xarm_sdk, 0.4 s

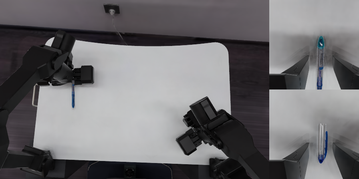R 126 -233 16, 0 1 -100, 57 -82 0, 35. L 292 231 17, -2 0 -100, 8 -100 0, 34. Camera 148 -6 751, 16 1 -99, 4 -100 0
right.set_servo_cartesian([125.7, -233.0, 16.0, -179.8, -0.2, 34.4])
right.set_gripper_position(342)
left.set_servo_cartesian([291.9, 230.8, 16.9, -179.8, 1.1, 4.7])
left.set_gripper_position(331)

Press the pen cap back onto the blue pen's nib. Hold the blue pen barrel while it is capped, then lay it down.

right.set_servo_cartesian([125.8, -233.1, 12.1, -179.8, -0.3, 34.4])
left.set_servo_cartesian([291.3, 230.9, 9.8, -179.8, 1.2, 4.6])
left.set_gripper_position(328)
